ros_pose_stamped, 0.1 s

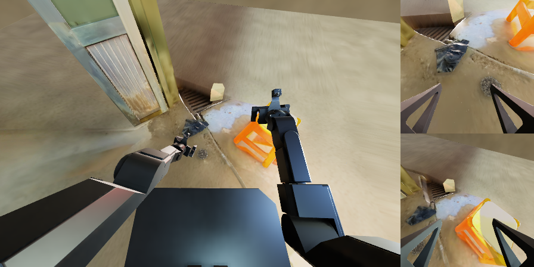R 616 -264 423, 86 -7 -51, -1 -99 12, 99. L 580 101 133, 67 -38 -64, -52 -86 -3, 94. Base. Camera 216 25 897, 49 1 -87, 1 -100 0
right_pose: {position: {x: 0.6158, y: -0.2642, z: 0.4229}, orientation: {x: 0.869, y: 0.024, z: 0.491, w: 0.055}}
right_gripper: {position: 0.0989}
left_pose: {position: {x: 0.5803, y: 0.1010, z: 0.1334}, orientation: {x: 0.870, y: -0.250, z: 0.414, w: 0.100}}
left_gripper: {position: 0.0939}
base: {forward: 0.0000, left: 0.0000, turn_left: 0.000}

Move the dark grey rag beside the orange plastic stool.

right_pose: {position: {x: 0.6169, y: -0.2648, z: 0.4261}, orientation: {x: 0.868, y: 0.024, z: 0.494, w: 0.055}}
left_pose: {position: {x: 0.5768, y: 0.0949, z: 0.1262}, orientation: {x: 0.866, y: -0.268, z: 0.410, w: 0.102}}
left_gripper: {position: 0.0932}
base: {forward: 0.0000, left: 0.0000, turn_left: 0.001}
